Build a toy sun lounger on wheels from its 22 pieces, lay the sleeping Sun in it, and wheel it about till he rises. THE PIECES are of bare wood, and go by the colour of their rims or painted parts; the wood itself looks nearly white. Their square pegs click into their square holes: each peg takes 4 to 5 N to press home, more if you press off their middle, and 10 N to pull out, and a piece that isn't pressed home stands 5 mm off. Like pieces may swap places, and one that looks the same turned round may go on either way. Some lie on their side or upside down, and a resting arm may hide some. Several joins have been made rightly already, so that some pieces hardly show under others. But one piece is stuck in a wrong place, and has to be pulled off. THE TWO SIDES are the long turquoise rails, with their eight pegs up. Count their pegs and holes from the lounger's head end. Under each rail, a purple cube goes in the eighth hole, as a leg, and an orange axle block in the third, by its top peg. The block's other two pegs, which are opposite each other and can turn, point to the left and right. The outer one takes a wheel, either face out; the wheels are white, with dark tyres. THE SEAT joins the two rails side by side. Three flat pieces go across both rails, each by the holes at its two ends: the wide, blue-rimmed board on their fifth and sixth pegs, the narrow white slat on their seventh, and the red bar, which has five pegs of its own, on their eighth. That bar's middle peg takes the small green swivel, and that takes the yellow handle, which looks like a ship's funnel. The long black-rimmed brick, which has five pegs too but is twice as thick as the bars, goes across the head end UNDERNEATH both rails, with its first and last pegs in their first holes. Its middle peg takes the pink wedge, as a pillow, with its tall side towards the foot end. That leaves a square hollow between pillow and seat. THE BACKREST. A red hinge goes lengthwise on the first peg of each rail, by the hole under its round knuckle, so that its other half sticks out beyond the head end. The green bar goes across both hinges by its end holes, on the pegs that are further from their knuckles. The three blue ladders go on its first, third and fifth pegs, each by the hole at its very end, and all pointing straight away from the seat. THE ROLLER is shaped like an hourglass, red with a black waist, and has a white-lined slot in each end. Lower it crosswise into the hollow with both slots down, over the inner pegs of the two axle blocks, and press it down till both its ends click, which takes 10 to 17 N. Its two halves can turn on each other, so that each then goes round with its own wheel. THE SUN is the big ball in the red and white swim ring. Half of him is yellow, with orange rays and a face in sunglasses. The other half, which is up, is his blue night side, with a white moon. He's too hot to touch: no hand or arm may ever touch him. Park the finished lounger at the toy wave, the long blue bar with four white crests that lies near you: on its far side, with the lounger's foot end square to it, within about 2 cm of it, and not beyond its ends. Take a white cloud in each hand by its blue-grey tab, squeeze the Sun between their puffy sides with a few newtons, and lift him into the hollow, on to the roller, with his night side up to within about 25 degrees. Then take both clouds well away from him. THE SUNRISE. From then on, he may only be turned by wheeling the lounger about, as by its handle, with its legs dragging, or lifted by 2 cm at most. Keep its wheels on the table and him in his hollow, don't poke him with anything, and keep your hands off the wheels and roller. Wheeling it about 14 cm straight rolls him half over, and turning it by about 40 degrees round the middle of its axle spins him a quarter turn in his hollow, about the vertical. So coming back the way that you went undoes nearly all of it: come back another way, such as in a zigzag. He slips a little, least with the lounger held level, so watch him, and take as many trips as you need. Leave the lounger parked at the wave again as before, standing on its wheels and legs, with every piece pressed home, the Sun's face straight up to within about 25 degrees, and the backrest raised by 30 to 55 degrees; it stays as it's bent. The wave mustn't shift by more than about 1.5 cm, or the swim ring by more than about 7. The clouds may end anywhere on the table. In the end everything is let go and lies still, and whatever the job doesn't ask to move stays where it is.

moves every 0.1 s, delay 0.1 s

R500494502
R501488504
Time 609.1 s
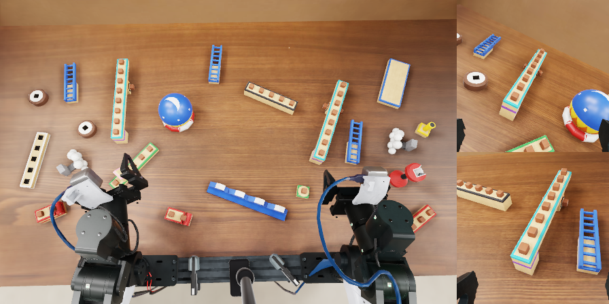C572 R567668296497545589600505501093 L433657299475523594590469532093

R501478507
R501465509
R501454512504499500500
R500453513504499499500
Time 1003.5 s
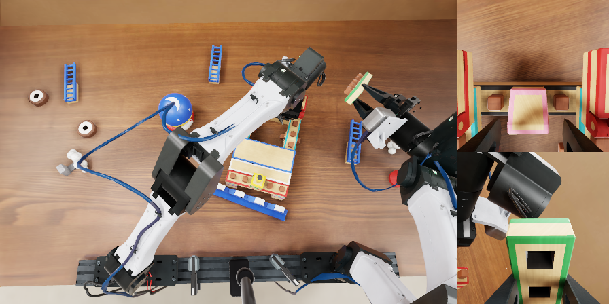C572 R564632330440512579541420543031 L533680345510594533596499473042

L501510504
L501510503
L501510503
L500511503
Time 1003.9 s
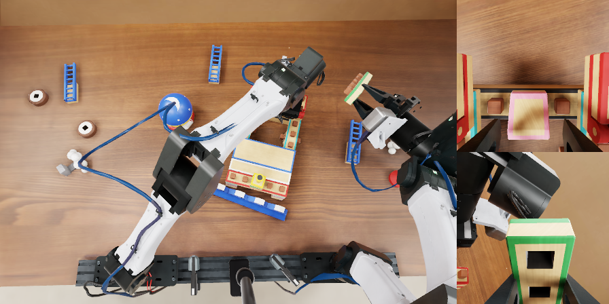C572 R564632330440512579541420543031 L533680345510594533596499473042

L500511503
L500511502
L500511502
L500509502
L500504502
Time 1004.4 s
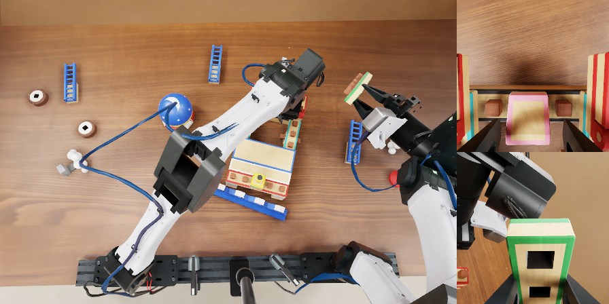C572 R564632330440512579541420543031 L533683345509594532596500473042

L501499503
L501496503
L501496503
L500498501
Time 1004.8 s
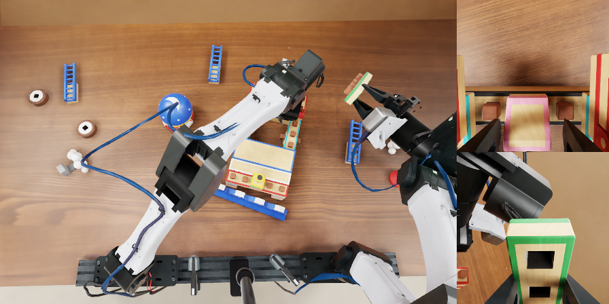C572 R564632330440512579541420543031 L533683346509594532596500473042

hold
hold
hold
L499503500501500500500
L498506501502500501500
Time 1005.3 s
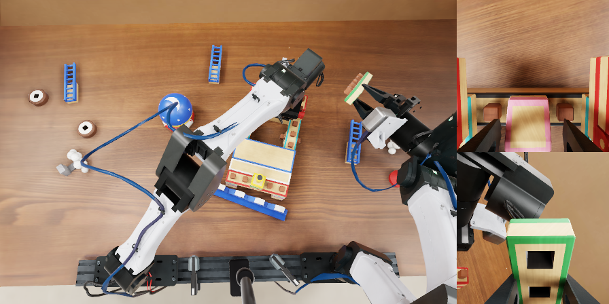C572 R564632330440512579541420543031 L533683346510594533596500473042

L496507499
L493510496500500504500
L493510497500499503500
L493510496500499503500
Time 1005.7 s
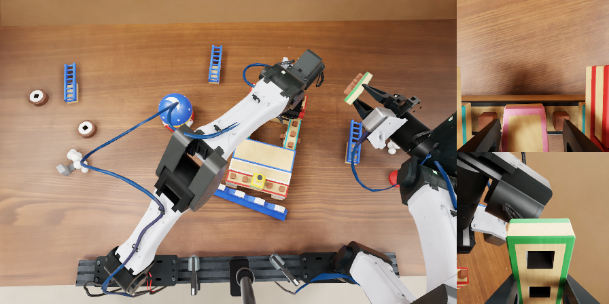C572 R564632330440512579541420543031 L534684347511593535596499473042

L493510495500499503500
L493506496500499503500
L494503496500499503500
L494501497
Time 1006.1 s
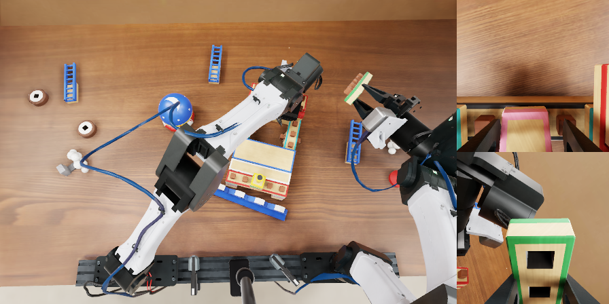C572 R564632330440512579541420543031 L534686347510593535596499473042

L494501497
L495501496
L495501496
L496500497
L498498498
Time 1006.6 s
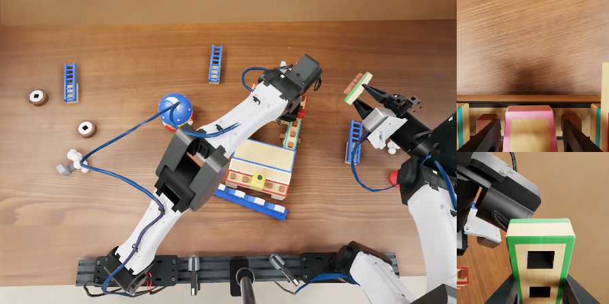C572 R564632330440512579541420543031 L533687347509593535596501473042

L499496498
L500496498
L500495499
L500495499
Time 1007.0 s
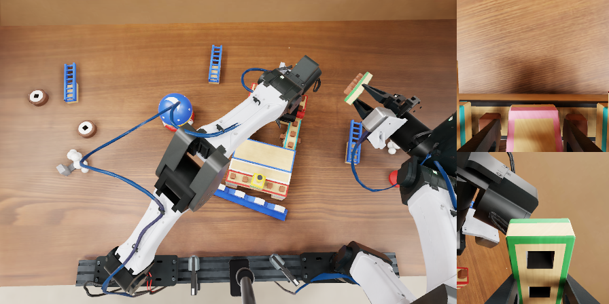C572 R564632330440512579541420543031 L532688347508594535596502473042

L500495500
L500496500
L500496500
L500496500
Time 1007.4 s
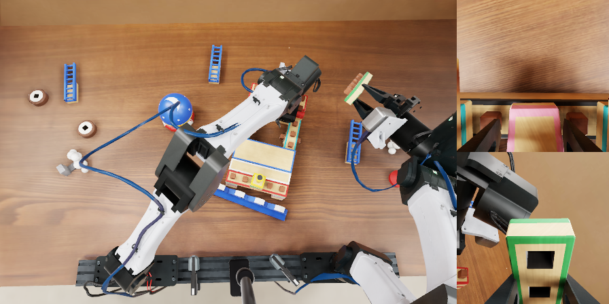C572 R564632330440512579541420543031 L532688346507594535596502473042

L501496501
L501497501
L501498501
L501498501
L502498501
L502498501
L501498501
L501498501
L501498501
L501498501
L501498501
L502498501500501499460
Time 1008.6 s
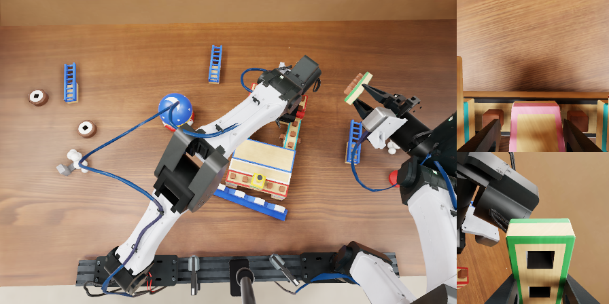C572 R564632330440512579541420543031 L532687346507594535596502473042

L502498500500501499460
L502498500500501500468
L502499500500501500469
L501499501500500500469
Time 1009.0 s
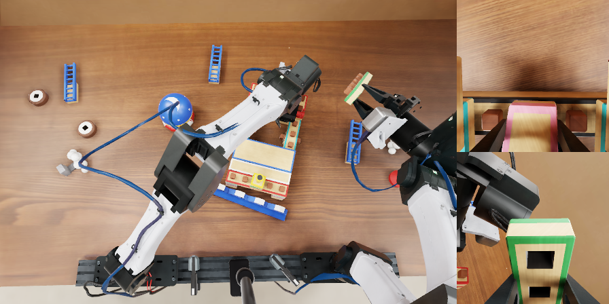C572 R564632330440512579541420543031 L532687346507594535596502473032

hold
hold
hold
hold
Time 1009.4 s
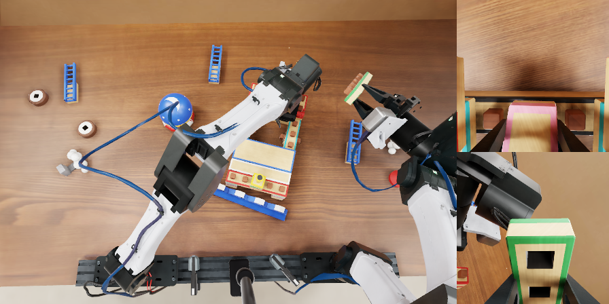C572 R564632330440512579541420543031 L532686346507594535596502473032

L501502501
L501502501
L500502501
L500503500
L499506499
L499506499
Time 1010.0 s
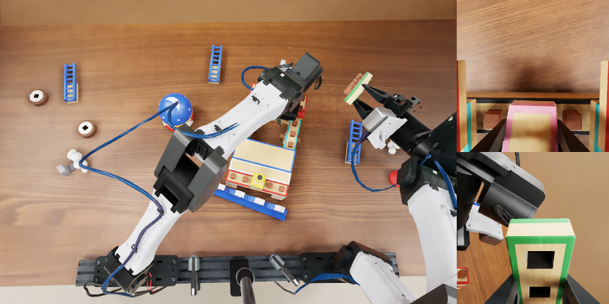C572 R564632330440512579541420543031 L532685347508593535596502473032

L498506499
L498506498
L498506498
L498505496
L498504495
L497505495
L496504495
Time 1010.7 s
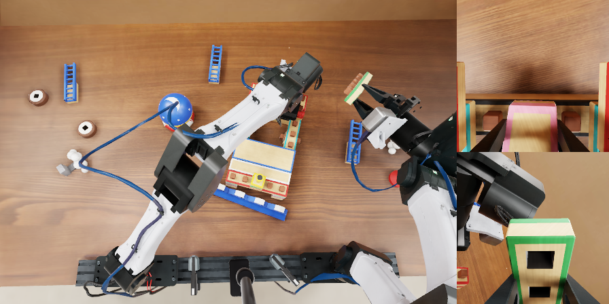C572 R564632330440512579541420543031 L533686347508593536596501473032

L497503496
L496503495
L496503495
L496503495
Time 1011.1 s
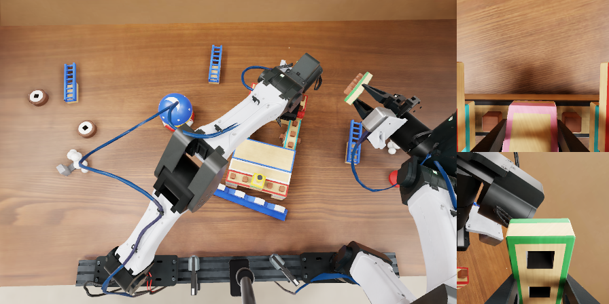C572 R564632330440512579541420543031 L533686347509593536596501473031

L496503495
L497503496
L498503497
hold
